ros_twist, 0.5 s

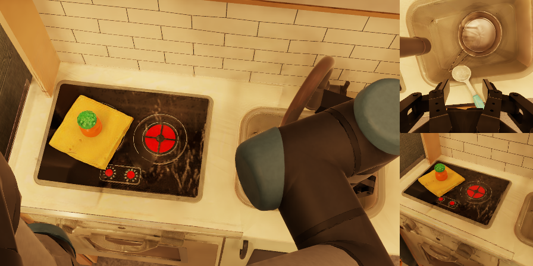R 329 -272 133, 3 11 -99, -17 -98 -11, 50. Camera 75 -137 909, 38 4 -92, 12 -99 0

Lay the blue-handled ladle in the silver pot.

twist: {linear: {x: 0.001, y: -0.001, z: 0.000}, angular: {x: 0.00, y: 0.00, z: -0.01}}
gripper: {position: 0.050}
